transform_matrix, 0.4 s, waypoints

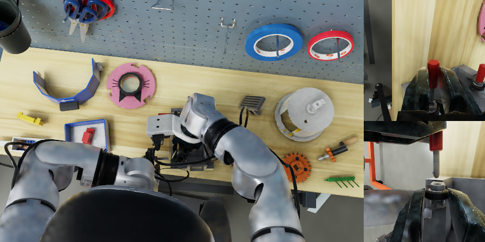R 195 6 61, -51 26 -82, 86 12 -50, 23. L 179 69 63, 49 8 -87, 86 13 49, 11. Camera 105 -19 811, 23 3 -97, 14 -99 0
right matrix: 0.034 0.858 -0.513 0.195 0.958 0.117 0.261 0.006 0.284 -0.500 -0.818 0.061; gripper: 0.023
left matrix: -0.153 0.860 0.487 0.179 0.988 0.132 0.078 0.069 0.003 0.493 -0.870 0.063; gripper: 0.011

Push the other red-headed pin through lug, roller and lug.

right matrix: 0.031 0.858 -0.512 0.195 0.958 0.120 0.259 0.006 0.284 -0.499 -0.819 0.061; gripper: 0.000
left matrix: -0.136 0.853 0.504 0.180 0.990 0.127 0.053 0.062 -0.019 0.506 -0.862 0.062; gripper: 0.000
